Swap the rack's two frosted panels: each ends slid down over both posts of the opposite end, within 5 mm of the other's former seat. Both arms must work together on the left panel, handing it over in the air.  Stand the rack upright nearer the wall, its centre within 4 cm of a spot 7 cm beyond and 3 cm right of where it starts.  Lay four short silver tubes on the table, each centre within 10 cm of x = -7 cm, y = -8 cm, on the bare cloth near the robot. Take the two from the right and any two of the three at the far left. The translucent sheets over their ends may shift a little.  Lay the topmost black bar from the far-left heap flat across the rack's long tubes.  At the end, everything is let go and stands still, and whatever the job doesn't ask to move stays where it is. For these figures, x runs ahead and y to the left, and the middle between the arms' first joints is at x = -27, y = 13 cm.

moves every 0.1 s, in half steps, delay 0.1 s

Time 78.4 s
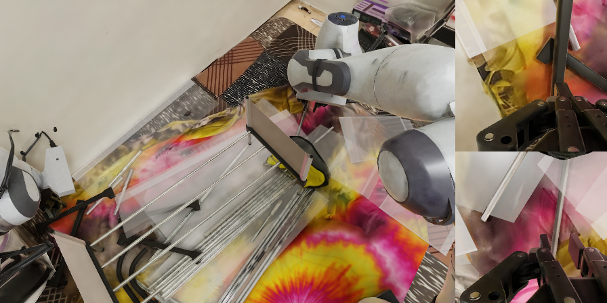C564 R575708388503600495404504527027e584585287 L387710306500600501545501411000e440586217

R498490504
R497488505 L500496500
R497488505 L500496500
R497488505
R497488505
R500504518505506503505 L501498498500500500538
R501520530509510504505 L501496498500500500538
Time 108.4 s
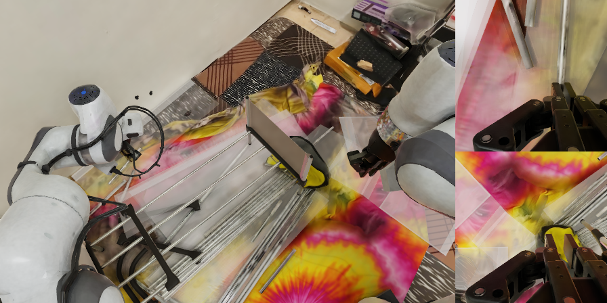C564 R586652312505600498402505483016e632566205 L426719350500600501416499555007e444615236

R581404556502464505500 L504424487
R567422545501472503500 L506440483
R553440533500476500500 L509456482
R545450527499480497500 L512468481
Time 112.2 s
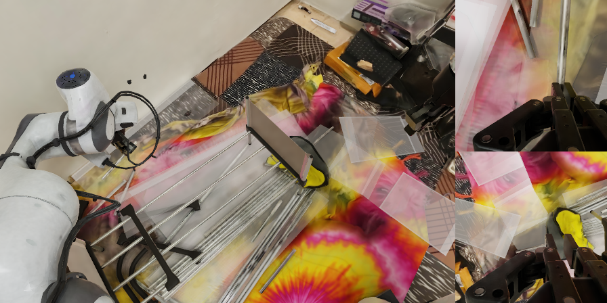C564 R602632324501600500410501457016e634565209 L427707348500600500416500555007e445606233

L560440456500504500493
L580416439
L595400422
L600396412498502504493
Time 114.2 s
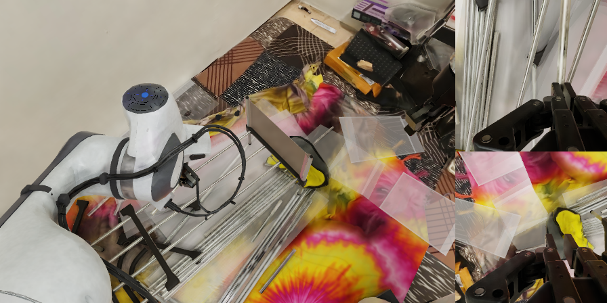C564 R602632324501600500410500457016e634565209 L479679311501600498421502561007e463568202

L562486462
L564486461504500502493
L573486456
L561486468
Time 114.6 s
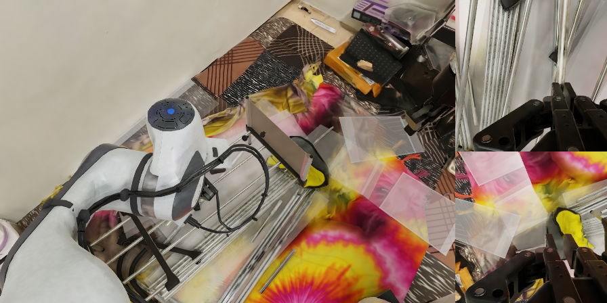C564 R602632324501600500410500457016e634565209 L489679304501600498422502562007e466565197

L564486467
L564486465504500500493
L574486459
L561486468
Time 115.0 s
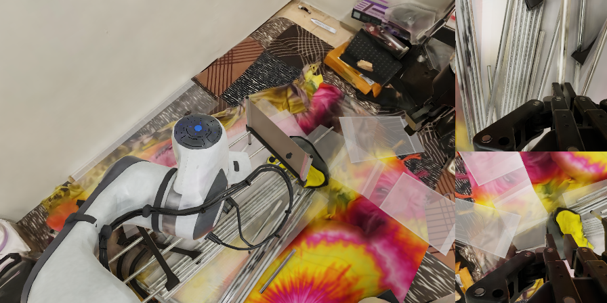C564 R602632324501600500410500457016e634565209 L498679297501600498422502563007e469563193

L564488467
L566492466504500500493
L575496462
L564494470
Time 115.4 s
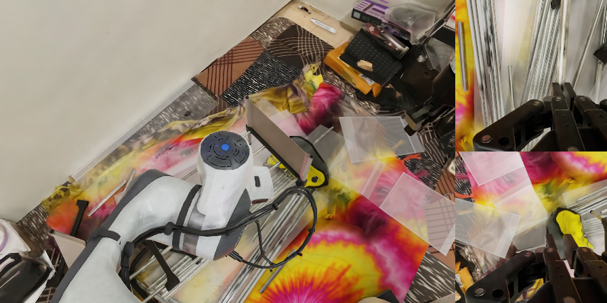C564 R602632324501600500410500457016e634565209 L508680290500600498423501564007e472562189

L567500469
L567504469504500500493
L576510464
L563506473
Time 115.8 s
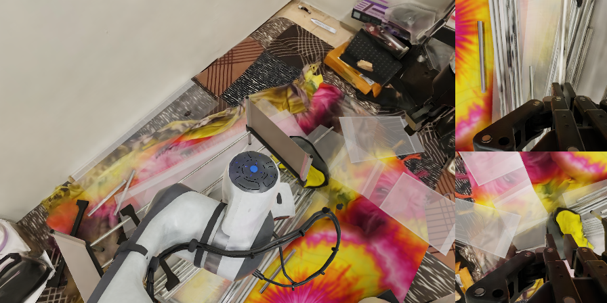C564 R602632324501600500410500457016e634565209 L517683283500600498423501564007e474562187

L564512474
L564518476504500500493
L570526472
L559520480
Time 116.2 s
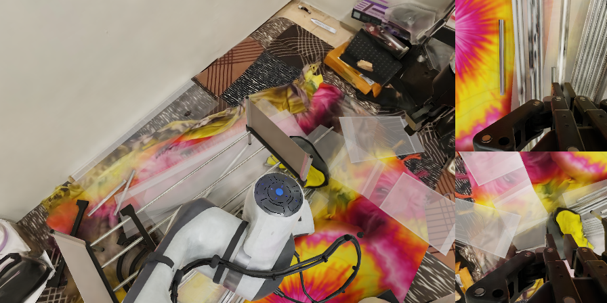C564 R602632324501600500410500457016e634565209 L526687276501600498424502564007e476562187

L562530484504502502493
L563540487
L570552486504504502493
L562546493
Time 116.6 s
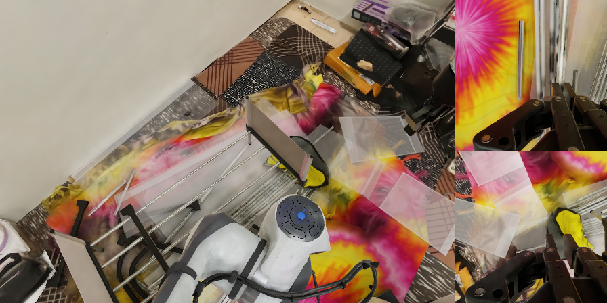C564 R602632324501600500410500457016e634565209 L533692269500600499424501565007e478562188

L566550493
L567550491
L573556488503502499493
L564546492
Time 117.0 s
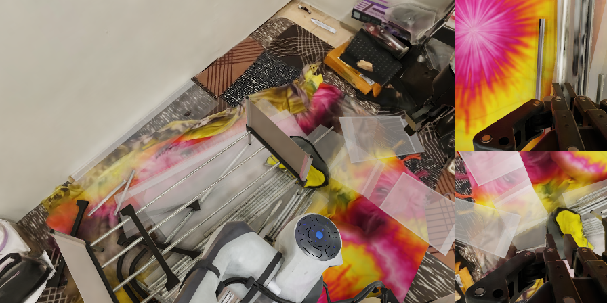C564 R602632324501600500410500457016e634565209 L540700264500600498425501566007e479564193

L560556496
L553564502504504500493
L549570505
L544562506
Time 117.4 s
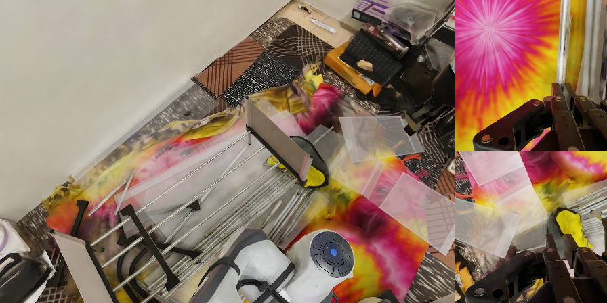C564 R602632324501600500410500457016e634565209 L546708260500600499426501567007e482567198

L536558513
L527550522
L521542530
L520536532
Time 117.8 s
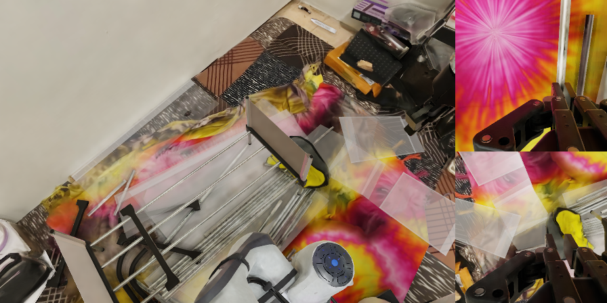C564 R602632324501600500410500457016e634565209 L548716258500600498426502567007e484571203

L521530533
L522526531
L524524532
L522526531
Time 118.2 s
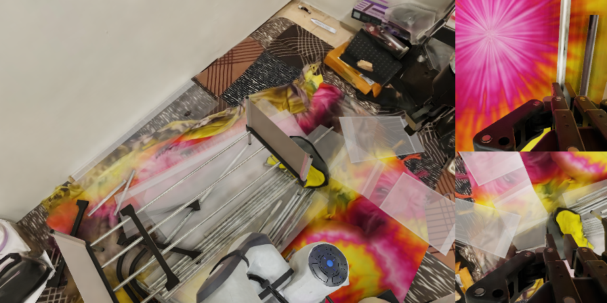C564 R602632324501600500410500457016e634565209 L548720258500600498426502567007e484572206

L522522531
L522520531
L522520531
L522516531
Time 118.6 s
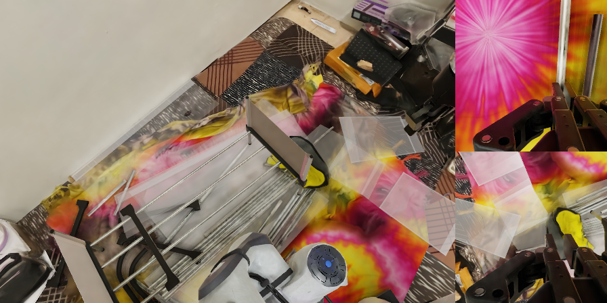C564 R602632324501600500410500457016e634565209 L548722258500600498426502567007e485573207

L522514531
L522510531
L522508531
L520508532
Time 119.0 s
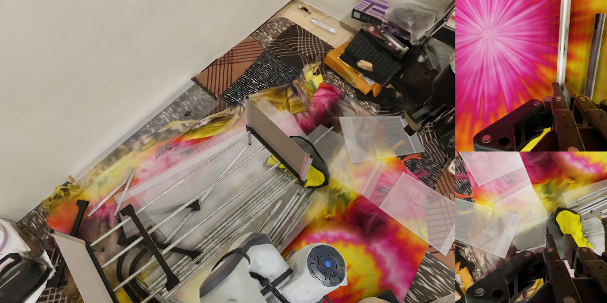C564 R602632324501600500410500457016e634565209 L548722258501600498426502567007e486574208

L521508530
L521508530
L521508530
L521508530
L521508530
L518508527
L515508519
L508504511
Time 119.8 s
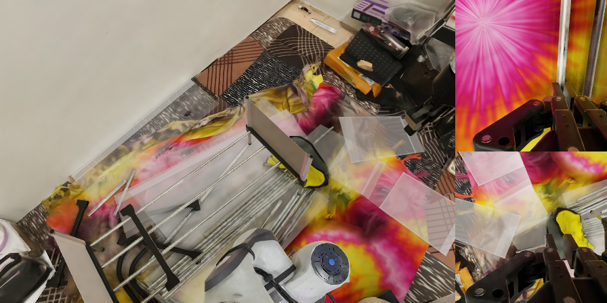C564 R602632324501600500410500457016e634565209 L550723261500600500426500567007e486575209

L501500507
L498500504
L498500504
L498500504
L498500504
L498500504
L498500504
hold
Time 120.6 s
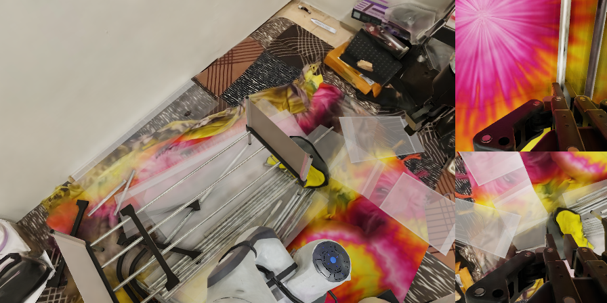C564 R602632324501600500410500457016e634565209 L551723261501600500426500567007e487576210

hold
hold
hold
hold
L496498498500500500514
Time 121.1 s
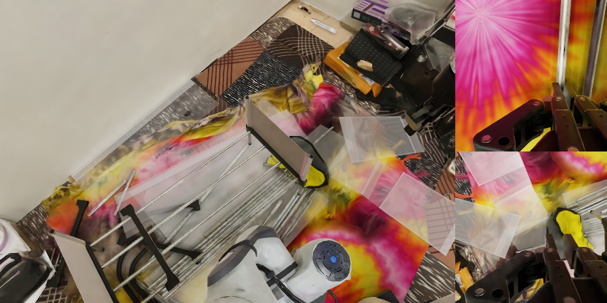C564 R602632324501600500410500457016e634565209 L551723262500600500426500567007e487576210

L496498498500500500513
L496498498500500500513
hold
L499474497
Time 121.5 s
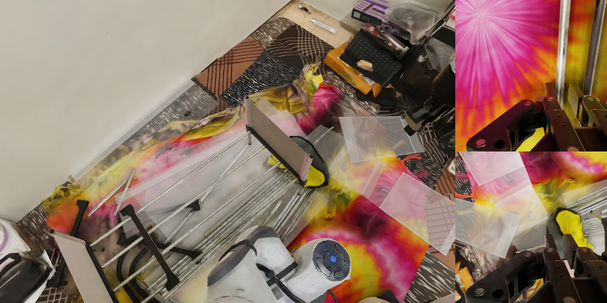C564 R602632324501600500410501457016e634565209 L551724262500600500426500567021e487576210

L499448497
L493406501497500501512
L485366499497500501512
L464338504497500501511
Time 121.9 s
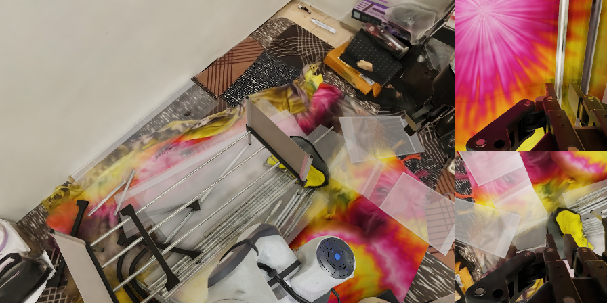C564 R602632324501600500410501457016e634565209 L552717263499600499425500566032e485573206

L445326506496502503500
L428332506496502504500
L420342507494502504500
L407364512494502504500
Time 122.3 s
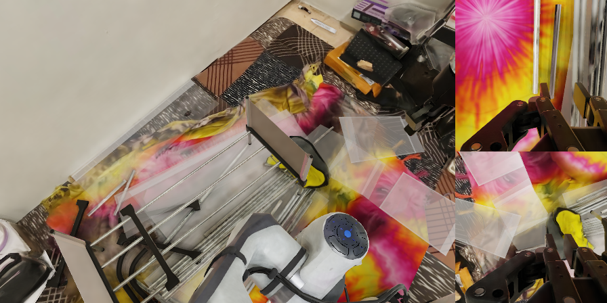C564 R602632324501600500410501457016e634565209 L543693267496600497425499566032e481565193

L397382518492502503500
L396418520492502503500
L401446520491502500500
L410466520492502498500
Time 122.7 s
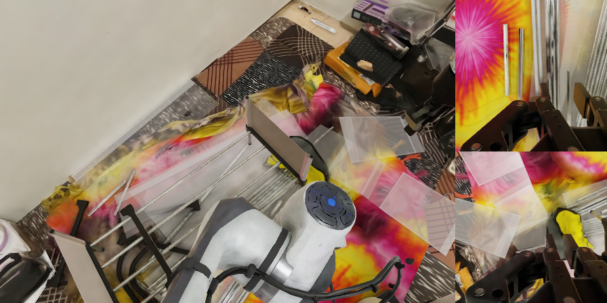C564 R602632324501600500410501457016e634565209 L527679272491599495425497566032e477561183

L440480508491502496500
L442486509494504495500
L439488510494504495500
L426488514493504496500
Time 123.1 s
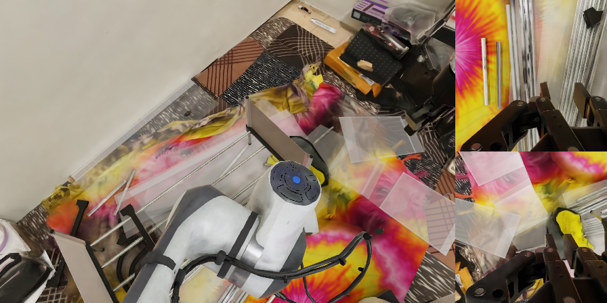C564 R602632324501600500410501457016e634565209 L516678275490599492425497566032e476560183

L441488511493502496500
L436486515495502497500
L433488518495504497500
L421490523494504499500
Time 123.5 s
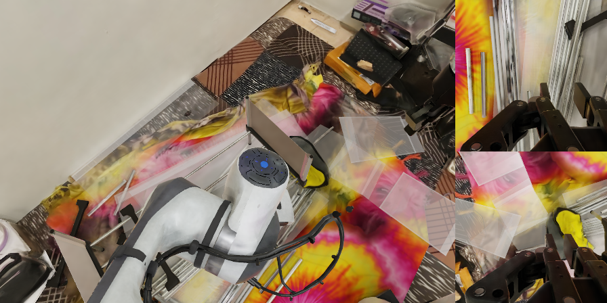C564 R602632324501600500410501457016e634565209 L506678278489599490424499565032e474560184

L436492520496506498500
L433494522496506500500
L429496525496506500500
L420498529493506501500
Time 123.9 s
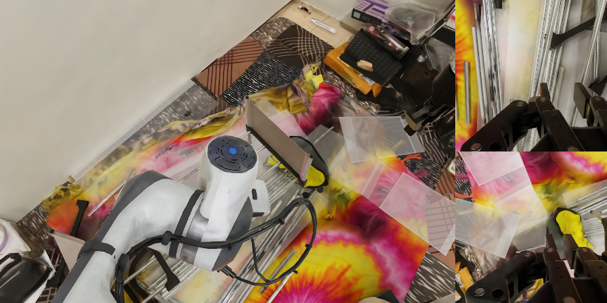C564 R602632324501600500410501457016e634565209 L495677281488599488424499565032e472561185

L438500525494506499500
L436502526494506499500
L432502529494506499500
L421500532494506499500
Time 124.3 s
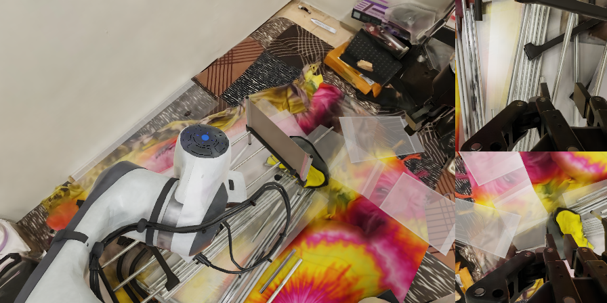C564 R602632324501600500410501457016e634565209 L484677285486598486424499565032e470561187

L440498526495504497500
L436500529495504497500
L432500529494506499500
L421500532494506499500
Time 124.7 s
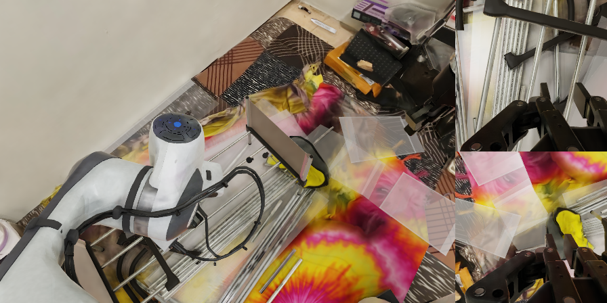C564 R602632324501600500410501457016e634565209 L473677289485598484424499565032e467562190

L440500526494506499500
L436500529494506499500
L434500529494506499500
L423498533494506499500
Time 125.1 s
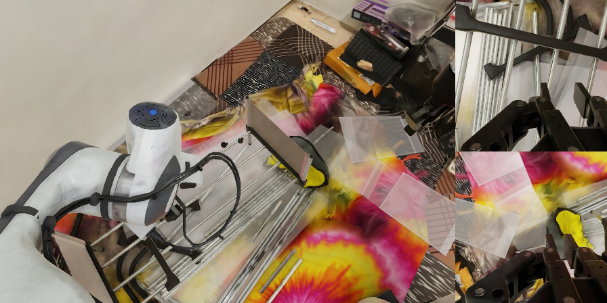C564 R602632324501600500410501457016e634565209 L462677293483597482424499565032e465564194

L441500529496506498500
L436500530495506497500
L433502531495506497500
L423500533494506499500
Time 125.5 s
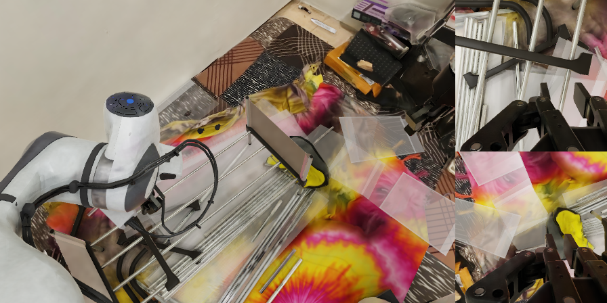C564 R602632324501600500410501457016e634565209 L451677297481596481424498565032e462566198

L439502528495506497500
L438508529495506497500
L435514532495506497500
L425518534494506499500
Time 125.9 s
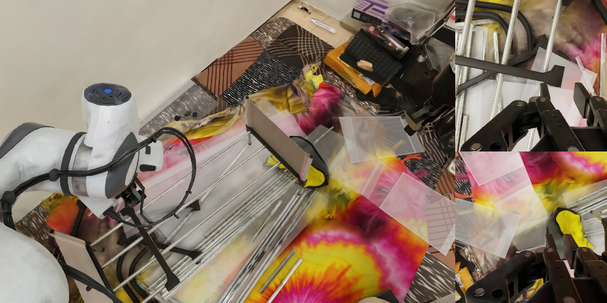C564 R602632324501600500410501457016e634565209 L440677300480596479424498565032e459569203

L441516529495506497500
L441526529495506497500
L440534530495506497500
L432540533492506498500
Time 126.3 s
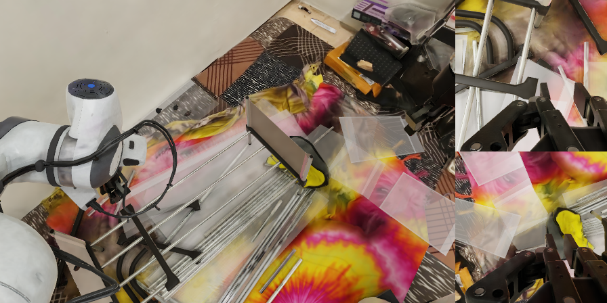C564 R602632324501600500410501457016e634565209 L429681304478595477424498565032e456573208

L449532526495506497500
L451542527495506497500
L453552528495506497500
L445560529495506497500
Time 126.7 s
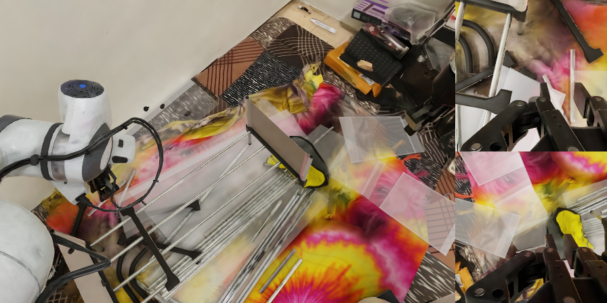C564 R602632324501600500410501457016e634565209 L420687307476594474424498564032e452578214

L458550526496506496500
L462554526496506496500
L470552525497506496500
L473550522499506497500
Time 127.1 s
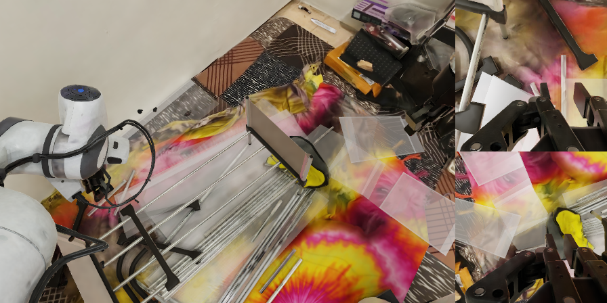C564 R602632324501600500410501457016e634565209 L414696309475592471423499564032e450584219

L476546521499506497500
L479540521500506496500
L487526518500506496500
L489520517503506495500
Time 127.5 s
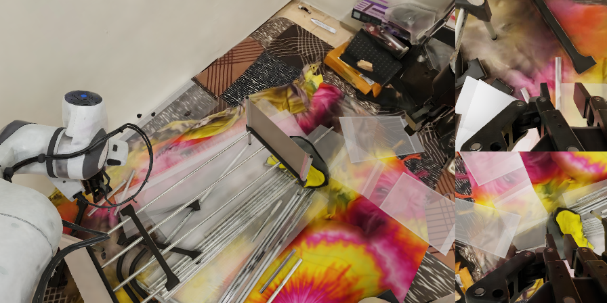C564 R602632324501600500410501457016e634565209 L410702310474592469423500564032e448589223

L492518516503506495500
L493518514503506495500
L491518513500506496500
L491520513500508496500
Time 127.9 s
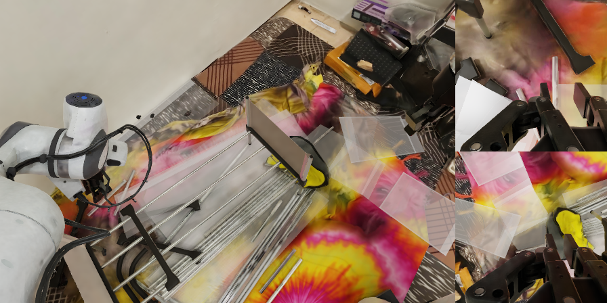C564 R602632324501600500410501457016e634565209 L409704311474591469423499564032e448591225

L493520514500508496500
L494518513501506494500
L496512512503506495500
L499506511503506495500
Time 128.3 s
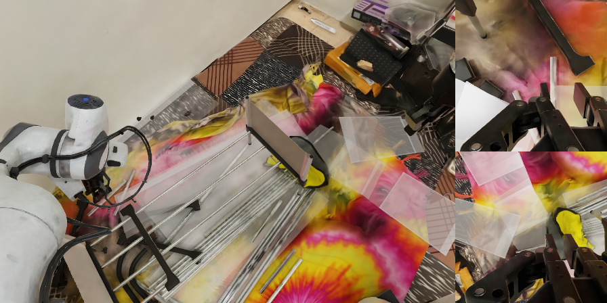C564 R602632324501600500410501457016e634565209 L408707311473591469423500564032e447593226

L499502511503506495500
L502500510503506495500
L502500510503506495500
L502502510503506495500
L503502508503506495500
L503502508503506495500
L503502508503506495500
L503502508503506495500
L503502508503506495500
L502502505501506494500
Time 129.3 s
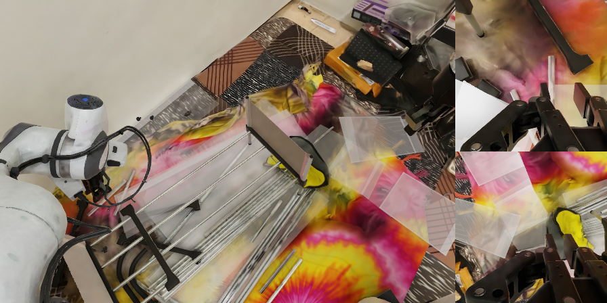C564 R602632324501600500410501457016e634565209 L408707312473592470424499565032e447593226

L501502503500504496500
hold
hold
hold
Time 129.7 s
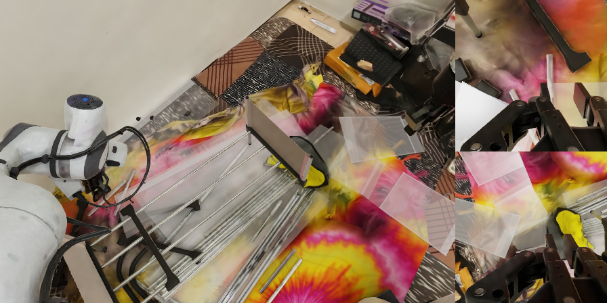C564 R602632324501600500410501457016e634565209 L408707312473592470425500567032e447593226

L502526501
L502550501502496496500
L503568499
L503576499501494498500
L503566499501494498500
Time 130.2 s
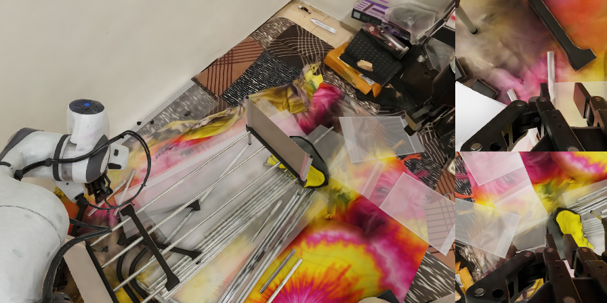C564 R602632324501600500410501457016e634565209 L408715312474592471426501567032e446596228

L504550502500494500500
L503530504502494501500
L502516505502494501500
L500510504501494503500
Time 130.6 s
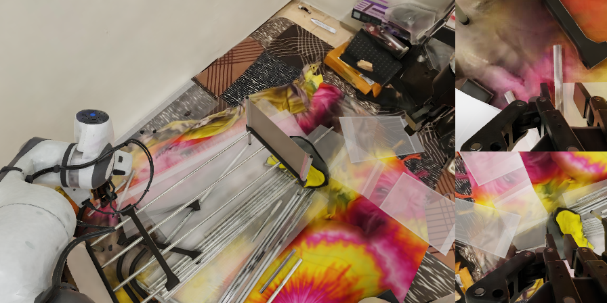C564 R602632324501600500410501457016e634565209 L408722312475592470425502567032e445600230

L501508503501494503500
L501506503501494503500
L501504503
L501502503501496503468
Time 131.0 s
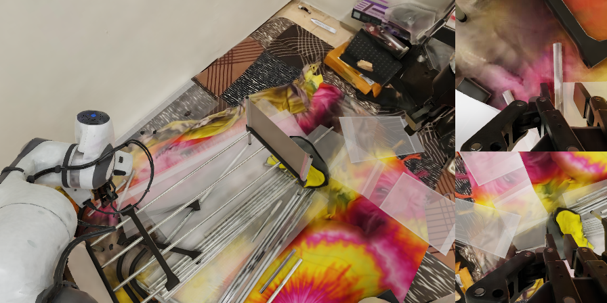C564 R602632324501600500410500457016e634565209 L408723312475592470425502566032e445601230

L501500503501496503468
L502500501501496503469
L502502501501496503486
L503502499501496503493
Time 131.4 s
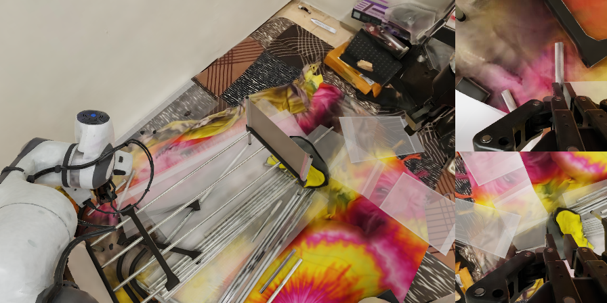C564 R602632324501600500410500457016e634565209 L408723312475592470425502566007e445601230

L503502499501496503493
L503486499501496503493
L503470499
L503440499
L504412497
